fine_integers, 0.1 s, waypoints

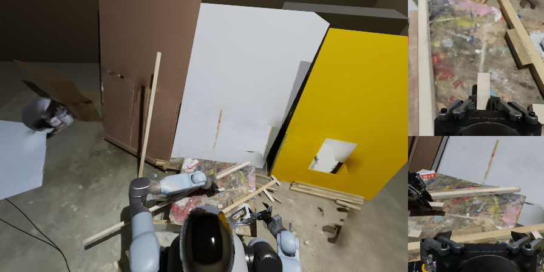R 302 -341 161, 80 20 -57, 25 -97 1, 103. L 457 -127 50, 9 -50 -86, -98 -17 -1, 22. Camera -49 10 1250, 66 -3 -75, -5 -100 0
30225,-34103,16061,-26720,-3528,-13990,10340,45682,-12666,4972,21030,-17690,5777,2220

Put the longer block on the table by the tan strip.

30225,-34103,16061,-26720,-3528,-13990,10340,46288,-13014,1594,21123,-17681,5692,0
